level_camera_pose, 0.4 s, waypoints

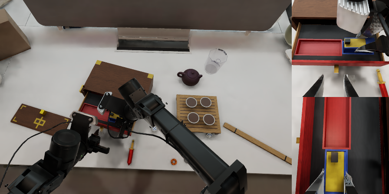R -93 661 237, -50 86 14, 29 1 96, 28. L -173 613 171, 21 69 69, 96 0 -29, 26. Camera 750, 0 90 44, 100 0 0
R477665309450586514529501596028 L457653293521569569596500471026

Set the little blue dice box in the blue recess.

R477667309450586514529501596000
